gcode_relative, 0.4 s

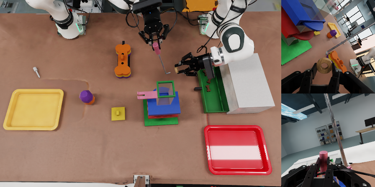R 436 70 437, 99 11 -3, 10 -96 -27, 22. L 410 204 200, 7 -91 -42, -52 -39 76, 42. Camera 874 25 1039, -35 -3 -93, -1 100 -2

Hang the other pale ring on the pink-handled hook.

T1 G91 G1 X0.0 Y0.0 Z0.0 A0.0 B0.0 C0.0 S0.4
T2 G91 G1 X0.2 Y0.2 Z-0.1 A-0.1 B0.1 C0.1 S41.3
